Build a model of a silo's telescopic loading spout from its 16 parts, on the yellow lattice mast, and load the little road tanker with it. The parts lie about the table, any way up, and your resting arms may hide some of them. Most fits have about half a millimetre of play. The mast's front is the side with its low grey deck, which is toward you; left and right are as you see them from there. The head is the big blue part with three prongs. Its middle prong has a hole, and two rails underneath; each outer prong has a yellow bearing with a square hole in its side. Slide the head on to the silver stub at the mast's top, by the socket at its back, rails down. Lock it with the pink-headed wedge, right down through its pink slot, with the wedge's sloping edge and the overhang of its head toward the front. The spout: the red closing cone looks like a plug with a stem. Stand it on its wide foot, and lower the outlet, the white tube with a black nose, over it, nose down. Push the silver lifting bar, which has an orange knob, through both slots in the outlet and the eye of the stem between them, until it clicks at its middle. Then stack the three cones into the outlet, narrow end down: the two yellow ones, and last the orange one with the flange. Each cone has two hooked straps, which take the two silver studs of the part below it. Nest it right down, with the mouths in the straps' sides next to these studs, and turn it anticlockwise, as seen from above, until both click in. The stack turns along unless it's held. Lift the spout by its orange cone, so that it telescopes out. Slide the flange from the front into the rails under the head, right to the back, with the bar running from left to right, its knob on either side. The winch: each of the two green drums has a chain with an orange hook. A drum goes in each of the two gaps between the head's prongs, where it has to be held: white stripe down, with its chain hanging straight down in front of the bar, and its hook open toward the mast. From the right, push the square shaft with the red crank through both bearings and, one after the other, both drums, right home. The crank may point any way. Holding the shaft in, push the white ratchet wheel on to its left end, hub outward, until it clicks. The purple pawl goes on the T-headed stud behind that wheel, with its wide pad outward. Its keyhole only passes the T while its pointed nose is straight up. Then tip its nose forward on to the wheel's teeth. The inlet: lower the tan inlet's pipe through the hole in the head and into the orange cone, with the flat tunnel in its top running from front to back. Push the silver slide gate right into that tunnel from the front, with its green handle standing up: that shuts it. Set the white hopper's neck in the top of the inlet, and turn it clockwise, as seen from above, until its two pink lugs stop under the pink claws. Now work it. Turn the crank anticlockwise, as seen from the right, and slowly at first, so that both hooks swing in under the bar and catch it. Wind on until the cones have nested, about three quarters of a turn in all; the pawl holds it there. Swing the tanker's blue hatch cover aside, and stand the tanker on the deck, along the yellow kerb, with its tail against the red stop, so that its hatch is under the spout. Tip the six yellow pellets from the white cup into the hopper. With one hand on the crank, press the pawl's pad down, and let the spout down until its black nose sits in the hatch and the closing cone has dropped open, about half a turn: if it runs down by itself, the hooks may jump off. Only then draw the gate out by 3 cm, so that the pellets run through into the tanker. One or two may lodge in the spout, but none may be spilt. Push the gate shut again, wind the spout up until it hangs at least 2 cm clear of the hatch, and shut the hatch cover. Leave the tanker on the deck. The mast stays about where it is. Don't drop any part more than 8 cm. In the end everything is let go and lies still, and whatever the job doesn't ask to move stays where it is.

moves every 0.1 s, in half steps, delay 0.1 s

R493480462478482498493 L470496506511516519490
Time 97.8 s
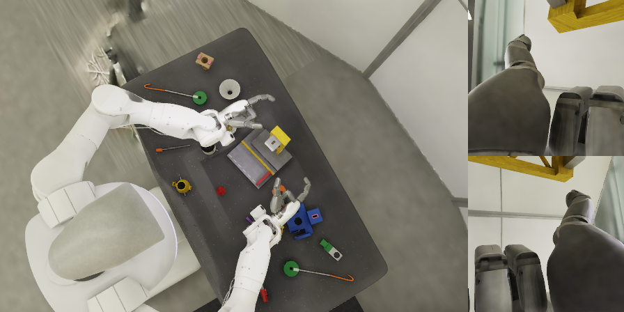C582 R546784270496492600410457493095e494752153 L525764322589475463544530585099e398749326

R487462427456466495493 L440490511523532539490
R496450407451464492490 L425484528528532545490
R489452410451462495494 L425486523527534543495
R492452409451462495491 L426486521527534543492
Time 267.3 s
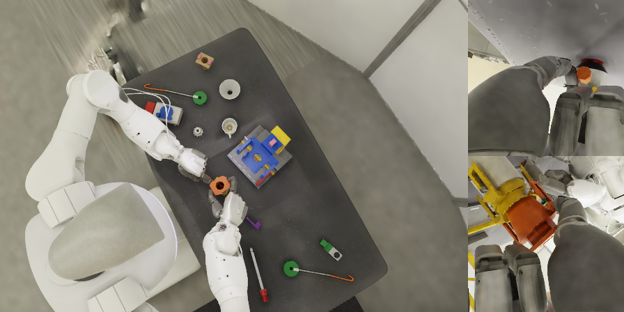C582 R486799263462575554415494448067e501723154 L469822271527585455595470500000e393732332

R500506500
R500508500
R499508502
R499508502
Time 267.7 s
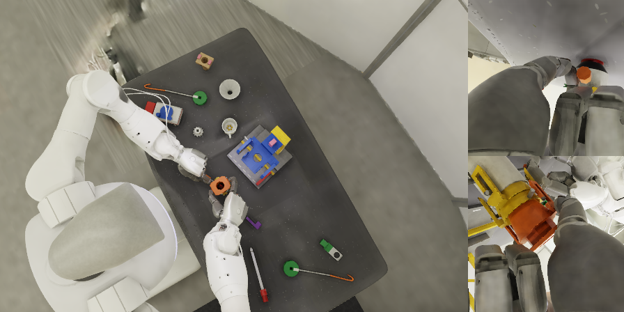C582 R487800263462575554415494448067e501723155 L469822271527585455595470500000e393732332

R500506500
R500506500
R500506500
R498508499
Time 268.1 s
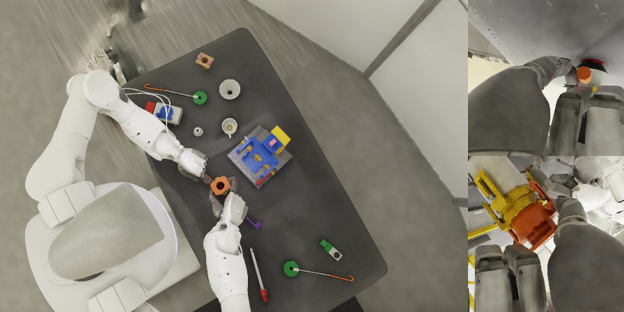C582 R487802263462575554415494448067e501724155 L469822271527585455595470500000e393732332

R500508500
R499506502
R499506502
R500508500
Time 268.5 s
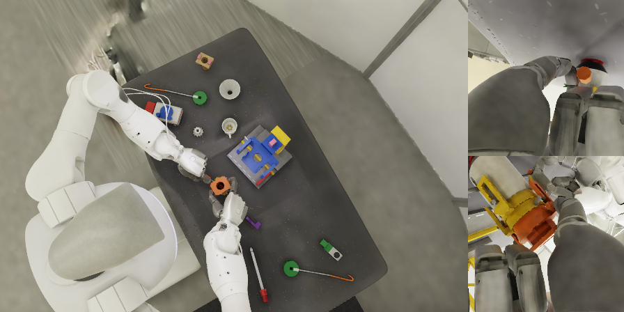C582 R486804263462575554415494448067e501725156 L469822271527585455595470500000e393732332

R500508500
R500508500
R500506500
hold
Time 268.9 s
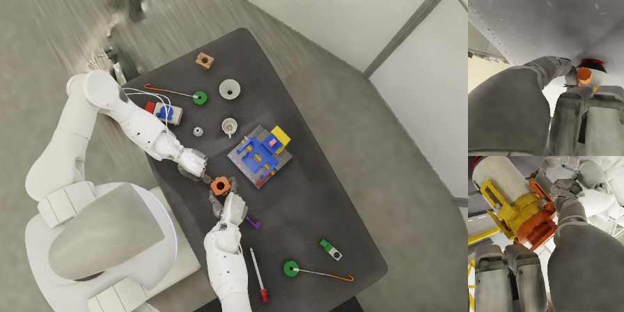C582 R487805263462575554415494448067e502726157 L469822271527585455595470500000e393732332

hold
hold
hold
R500502500500486500490
R500500500500474500490
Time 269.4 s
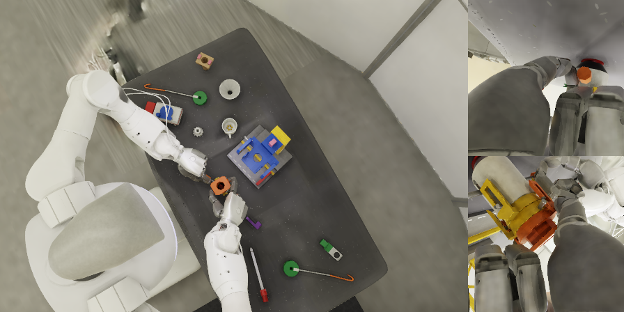C582 R487805264461575554416495446067e502726157 L469822271527585455595470500000e393732332

R503500499498472499490
R503500499498470499490
R503500499500470500490
R503502499500472500490
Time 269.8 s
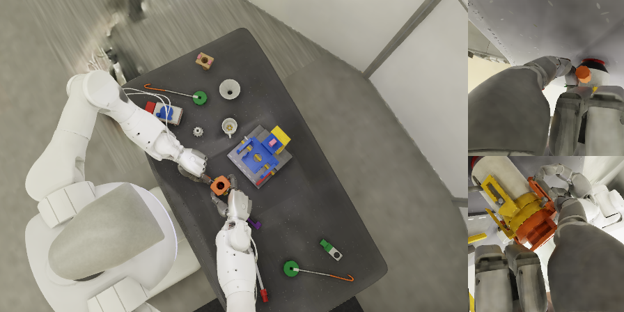C582 R487805264451575544430495429067e502725158 L469822271527585455595470499000e394732332

R500504500498472499490
R500502500498470499490
R501502498498470499490
R503504499498472499490
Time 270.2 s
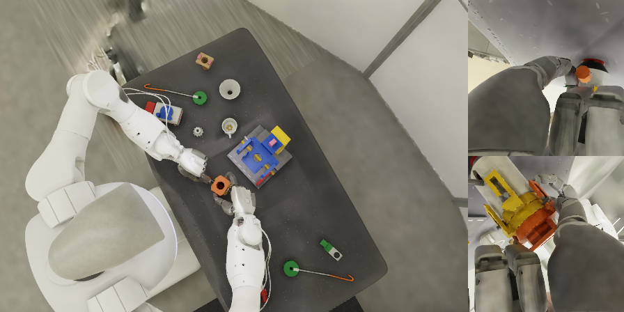C582 R488805264443575533446496416067e502725162 L469822271527585455595470500000e394732332

R502504501498472499490
R500504500498470499490
R500500500500500500490
R500500500500500500490
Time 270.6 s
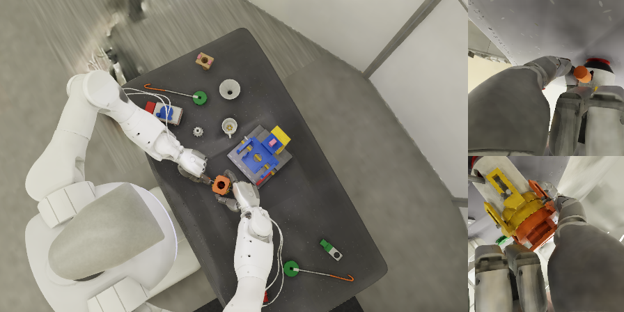C582 R488804265439575523461497408067e503725168 L469822271527585455595469499000e394732332

R503498499500492500490
hold
hold
hold
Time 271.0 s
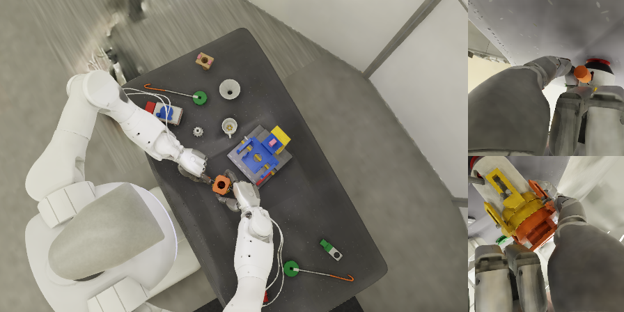C582 R489804265438575522462497407067e503725168 L469822271527585455595469499000e393732333

L491488503
L482478505
R500492500497504501490 L475460520
R502482501494508501490 L469448533
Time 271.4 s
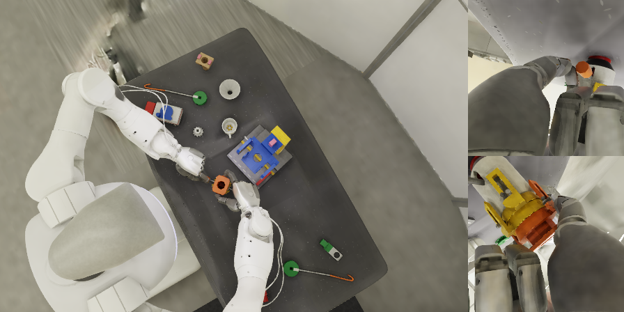C582 R488804265438575522462496407067e503725168 L466818272527585455595470500000e389729333

R503468502494506501490 L476426525488494497514
R502460501 L485408512477490492509
R503454502e498486477 L496394502463488488519
R503450502e497488475 L504386498453484488513
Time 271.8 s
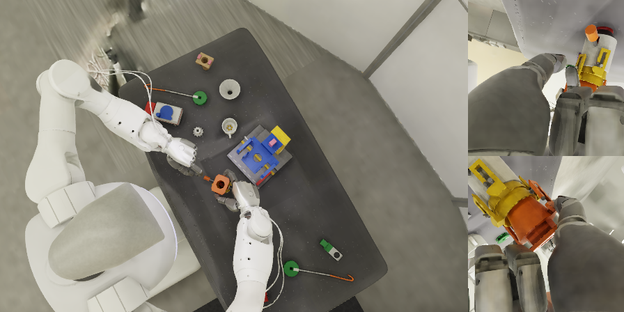C582 R488798265438576521460493409067e503721165 L462802277532578446594467509010e374724335

R503450502 L517394499444482490528
R502450501 L529406502438480489523
R502450501 L543438504441480492534
R503450502 L551468507443482499524
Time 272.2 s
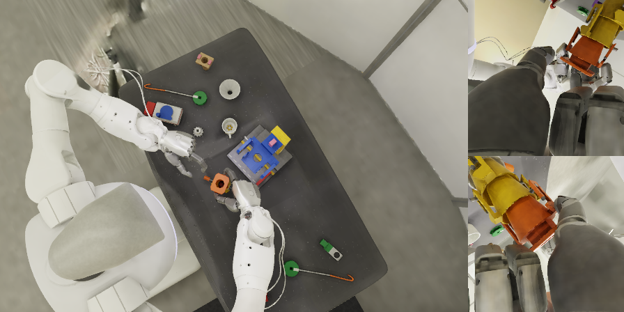C582 R488787265438576521460492409067e502717161 L467781278547547425588471537044e367725334

R506460502500514500490 L553494503447484504534
R511472502500524500490 L557510501450484508524
R514478500502528501490 L554514487450478515512e533560493
R514480500503530499490 L548512474448472521500e522566488
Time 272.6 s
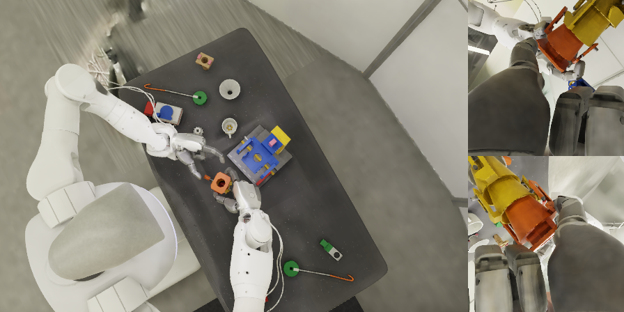C582 R489781264441576527450492414067e501714156 L479780279557519420582494557082e377732334

R514482500503532499490 L524510482468482513500
R514482500502532501490 L504502491492496502500
R514482500500532500490
R514480500500532500490 Le486514496
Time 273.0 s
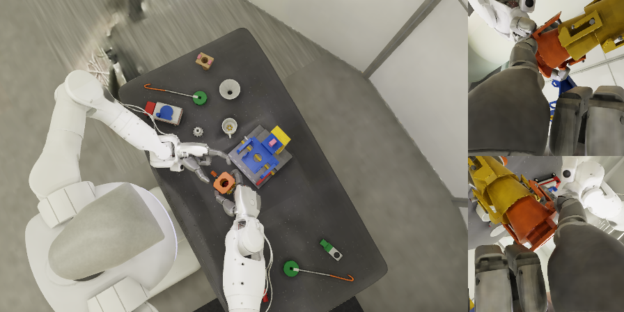C582 R492778264448576540432492427067e499713149 L484782277564509424575512565083e379740333

R510486499503518499490 Le486514496
R504494500
L499498497
L499498497
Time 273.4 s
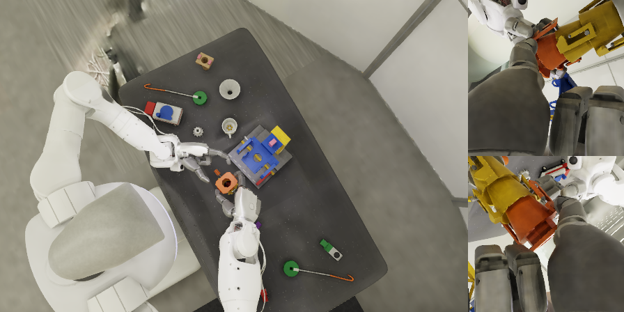C582 R493776264453576546425493435067e498713147 L484782277564509424575511565083e377741332

hold
hold
hold
hold
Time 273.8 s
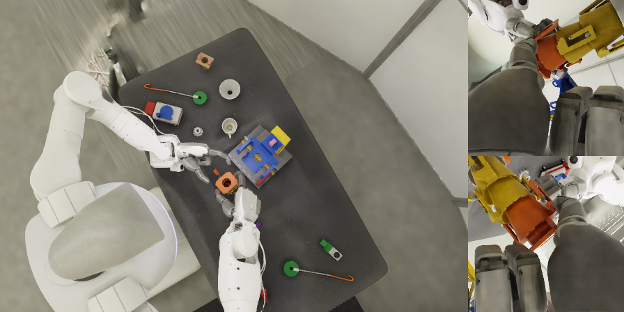C582 R493776264453576546425493435067e498713147 L484782277564509424575511565083e377741332

hold
hold
hold
hold
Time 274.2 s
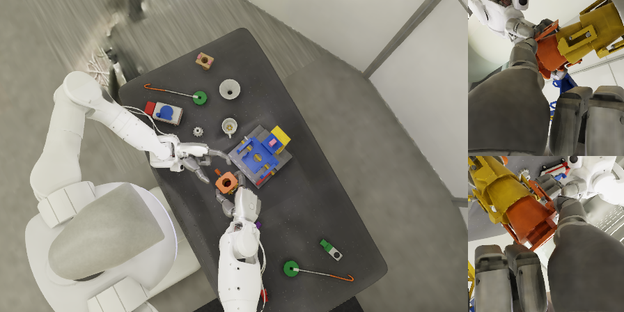C582 R493775264453576546424493435067e498713147 L484782277564509424575511565083e377741332

hold
hold
hold
hold
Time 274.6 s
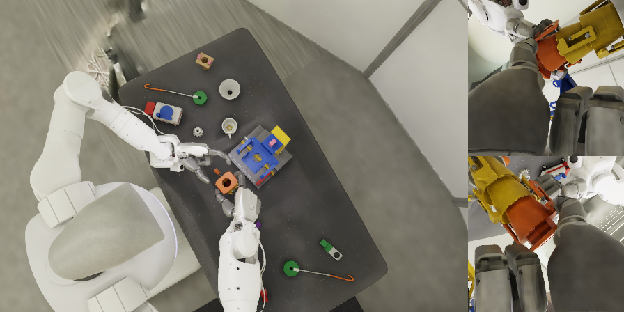C582 R493775264453576546424493435067e498713147 L484782277564509424575511565083e377741332

hold
hold
hold
hold
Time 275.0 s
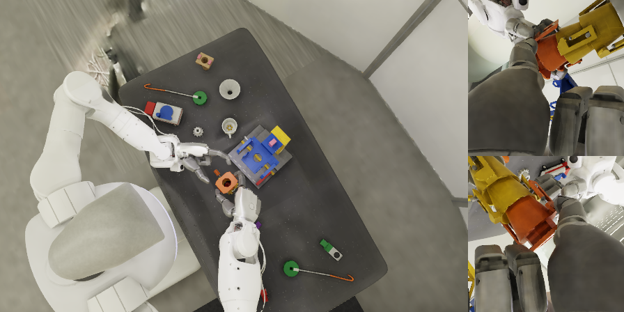C582 R493775264453576546424493435067e498713147 L484782277564509424575511565083e377741332

hold
hold
hold
hold
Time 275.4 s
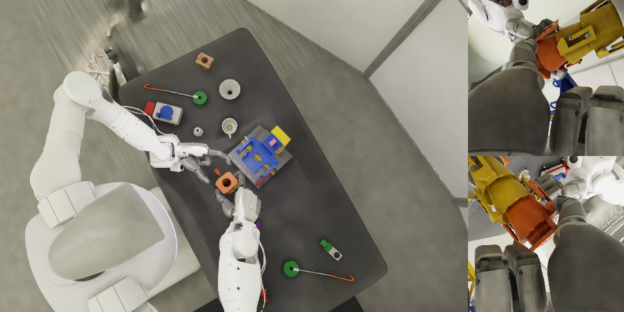C582 R493775264453576546424493435067e498713147 L484782277564509424575511565083e377741332

hold
hold
hold
hold
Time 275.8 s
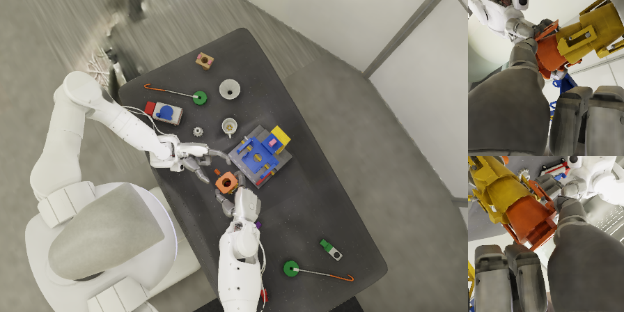C582 R493775264453576546424493435067e498713147 L484782277564509424575511565083e377741332

hold
hold
hold
hold
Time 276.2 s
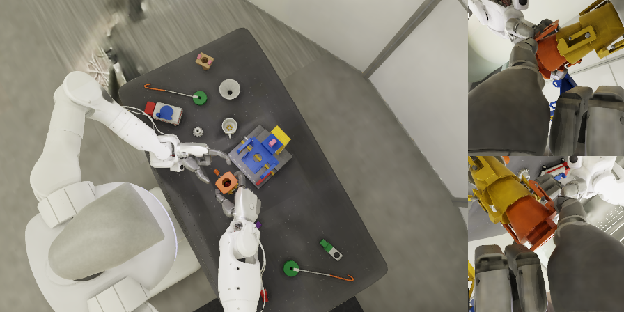C582 R493775264453576546424493435067e498713147 L484782277564509424575511565083e377741332

hold
hold
hold
hold
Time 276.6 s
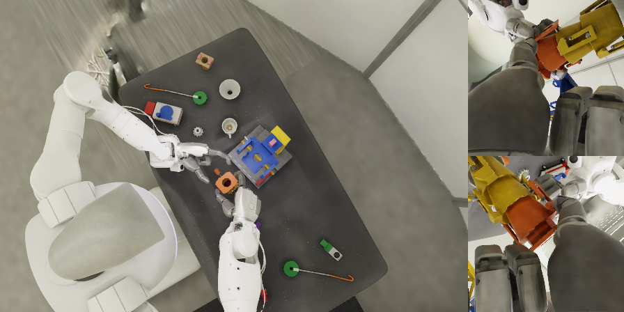C582 R493775264453576546424493435067e498713147 L484782277564509424575511565083e378741332

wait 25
L505500492
L513500484
L514502483
L513502484
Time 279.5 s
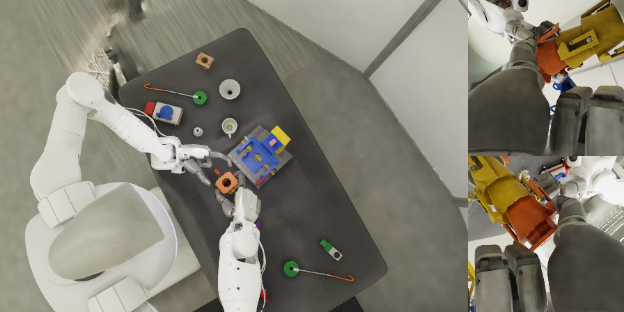C582 R493775264453576546424493435067e498713147 L485782274564508424575511565083e379742332

L510502488e500522493
L507502493e493522493
L505504492
L507502490
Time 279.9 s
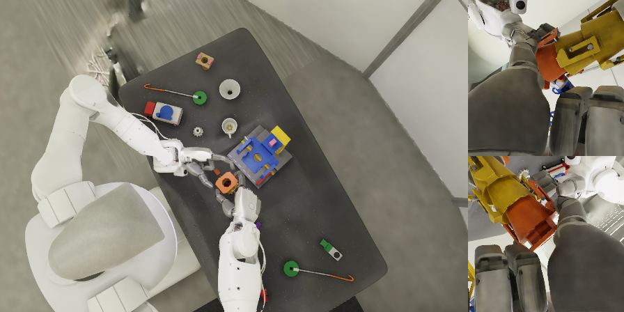C582 R493775264453576546424493435067e498713147 L487782272564508424575511565083e380745331

L508502491
L507502493
L507500493e496516495
L506500494e494518494
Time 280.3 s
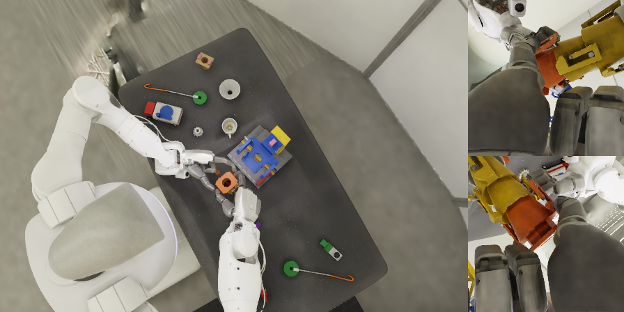C582 R493775264453576546424493435067e498713147 L489782270564508424575511565083e382747331

L504504493
L504502493
L503502495
L503502495
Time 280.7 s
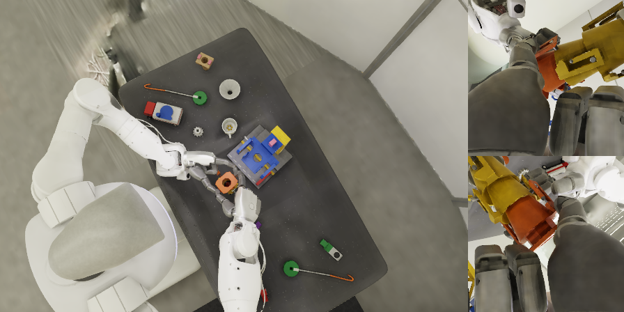C582 R493775264453576546424493435067e498713147 L490782269564508424575511565083e382749330

L504502498
L505502496
L503500495e494514494
L503500495e494516494
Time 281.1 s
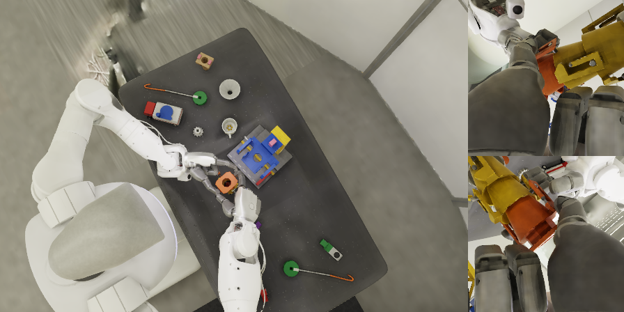C582 R493775264453576546424493435067e498713147 L491782268564508424575511565083e383750330

L503504495
L504502493
L504502493
L504502498501500498460
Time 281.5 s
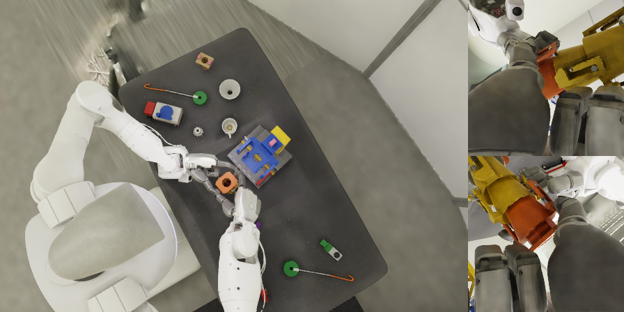C582 R493775264453576546424493435067e498713147 L491782267564508424575511565083e383751329

L502500501501500498460
L499502502502500501460
L499502502502500501460
L500502500500500500460
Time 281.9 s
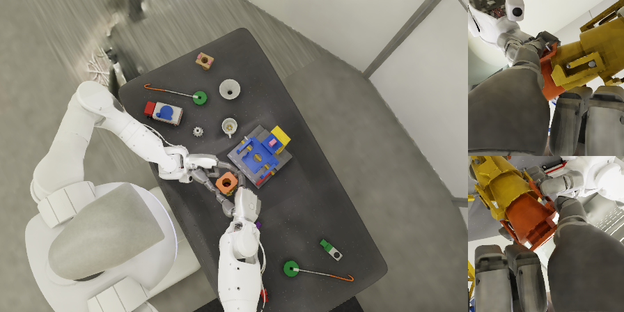C582 R493776264453576546424493435067e498713147 L492782266564508424576510565068e383752329

hold
hold
hold
hold
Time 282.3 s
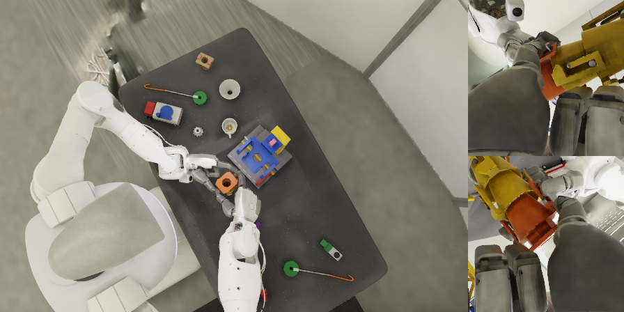C582 R493776264453576546424493435067e498713147 L492782266564508424576510565068e383752329

hold
hold
hold
hold
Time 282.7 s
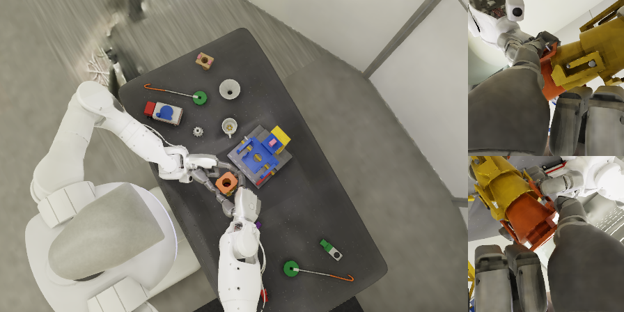C582 R493776264453576546424493435067e498713147 L492782266564508424576510565068e383752329

hold
hold
hold
hold
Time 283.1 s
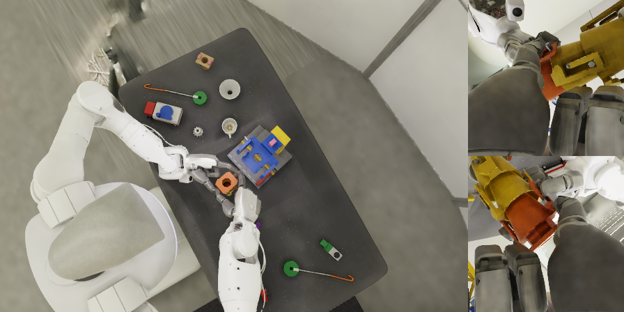C582 R493776264453576546424493435067e498713147 L492782266564508424576510565068e383752329

hold
hold
hold
hold
